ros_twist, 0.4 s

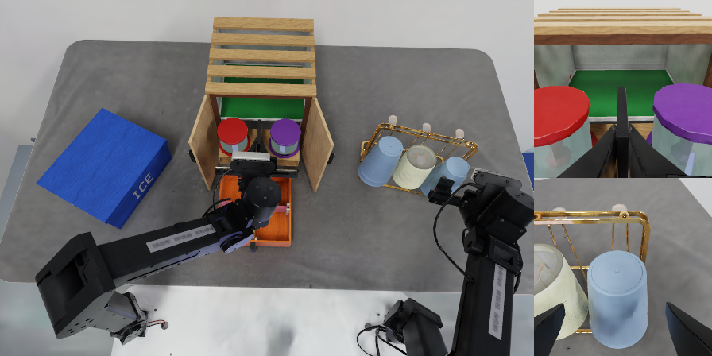R 300 -432 162, 80 -19 -57, -24 -97 -2, 77. L 366 23 209, 98 -1 -18, -1 -100 0, 8. Camera 1 1 855, 40 0 -92, 2 -100 1

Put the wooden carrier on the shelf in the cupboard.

right_twist: {linear: {x: 0.000, y: 0.000, z: 0.000}, angular: {x: 0.00, y: 0.00, z: 0.00}}
right_gripper: {position: 0.075}
left_twist: {linear: {x: 0.033, y: -0.002, z: 0.023}, angular: {x: 0.01, y: 0.02, z: 0.00}}
left_gripper: {position: 0.000}
